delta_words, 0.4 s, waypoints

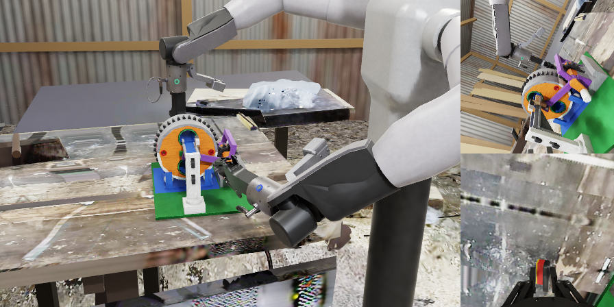R -148 490 1415, -2 100 5, 44 6 -90, 18. L -18 403 966, -51 5 86, 37 91 17, 17. Camera 531, 0 36 93, 100 0 0

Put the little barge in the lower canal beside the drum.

R right 18 up 2 away 22 cw 17 close 18 L right 0 close 1
